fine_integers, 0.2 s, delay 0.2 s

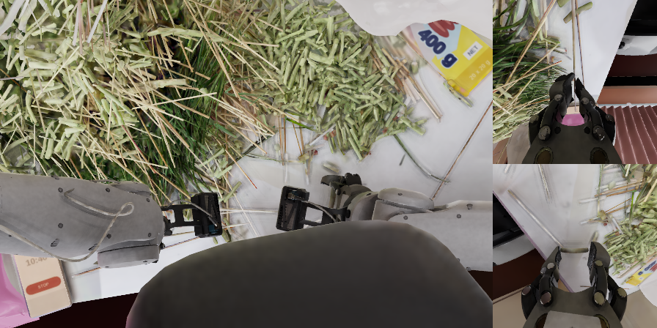R 264 -151 50, 30 19 -94, 92 -31 23, 52. L 244 160 61, -2 1 -100, -100 -1 2, 1. Camera 185 10 1033, 16 -2 -99, -15 -99 0
26446,-15105,4981,24537,18334,5559,5199,24373,15993,6082,22267,-22116,-327,80

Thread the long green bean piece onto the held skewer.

26612,-18383,5355,22256,20359,5875,4078,24771,9517,5687,22225,-22147,-285,0
